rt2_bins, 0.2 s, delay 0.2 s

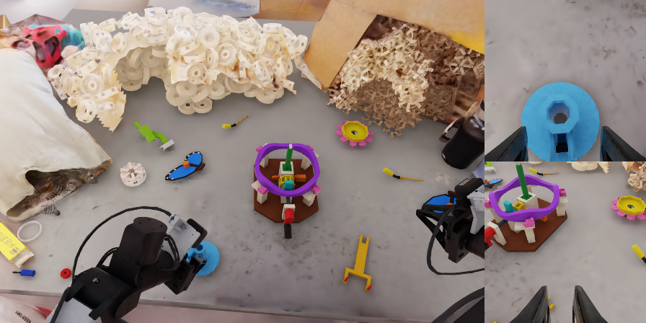R 296 -324 196, 69 60 -41, 65 -76 0, 19. L 200 131 76, 59 -38 -71, -53 -85 1, 52. Camera -66 -12 752, 62 8 -78, 13 -99 0

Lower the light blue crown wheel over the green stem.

0 128 128 128 128 128 128 206 129 127 126 128 128 128 117
